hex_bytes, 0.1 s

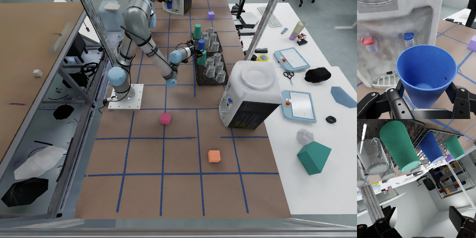R 153 782 1068, 62 28 74, -60 -45 67, 87. L -114 815 1837, 59 53 61, 72 0 -70, 69. Camera 1004, -2 88 48, 100 2 0

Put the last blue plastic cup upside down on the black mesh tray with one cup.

7DC80C7D479E76F83F0008188077CC800800800AA4
